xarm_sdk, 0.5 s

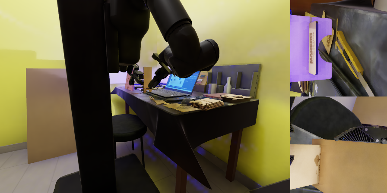R 197 117 102, -20 69 -70, 93 35 8, 31. L 201 194 114, 29 -81 -50, 94 33 0, 87. Camera -208 -630 198, 42 89 -20, 91 -43 0
right.set_servo_cartesian([197.2, 116.8, 102.4, 173.4, -45.4, 115.1])
right.set_gripper_position(247)
left.set_servo_cartesian([201.3, 193.8, 113.9, -179.9, 59.7, 109.6])
left.set_gripper_position(688)

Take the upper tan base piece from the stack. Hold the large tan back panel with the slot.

right.set_servo_cartesian([182.1, 161.0, 97.9, 173.4, -45.4, 115.2])
right.set_gripper_position(0)
left.set_servo_cartesian([201.2, 194.0, 114.5, -180.5, 61.3, 109.1])
left.set_gripper_position(372)
